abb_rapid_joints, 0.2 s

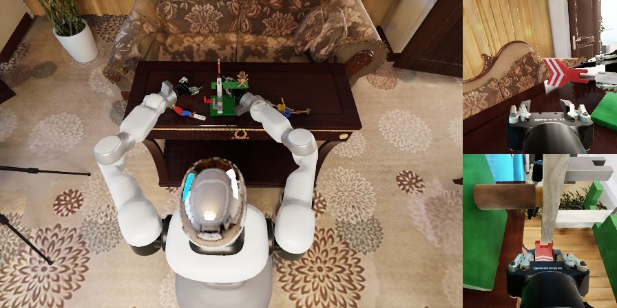R joints 15 75 -80 40 3 17 26, 839 50 84, 72 69 0, 0 -1 100, 34. L joints -12 -55 59 -47 -72 -7 24, 839 159 57, 76 -60 -23, -64 -75 -14, 63. Camera -162 -37 1054, 49 1 -87, 3 -100 1
T_ROB_R: MoveAbsJ [14.7,75.3,-80.3,40.2,3.0,17.3,26.2], vmax, fine, tool0;
T_ROB_R: g_MoveTo 33.8;
T_ROB_L: MoveAbsJ [-11.7,-55.1,58.9,-47.2,-72.3,-6.7,23.6], vmax, fine, tool0;
T_ROB_L: g_MoveTo 62.9;

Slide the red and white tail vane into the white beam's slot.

T_ROB_R: MoveAbsJ [14.7,75.3,-80.3,40.2,2.9,17.3,26.3], vmax, fine, tool0;
T_ROB_R: g_MoveTo 0.0;
T_ROB_L: g_MoveTo 65.3;
